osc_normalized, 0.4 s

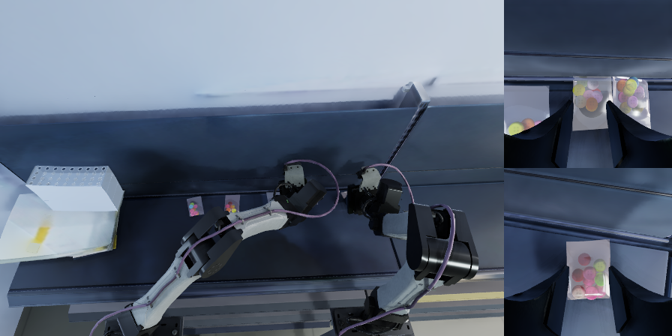R 379 -351 19, 82 14 -56, 16 -99 0, 46. L 401 -149 22, 82 -10 -57, -1 -99 16, 38. Camera -89 15 914, 57 -2 -82, -5 -100 -1

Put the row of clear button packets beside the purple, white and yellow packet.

[-0.034, 0.095, 0.173, 0.085, 0.029, -0.085, 0.22, -0.007, 0.000, 0.039, 0.004, -0.004, 0.001, -0.28]
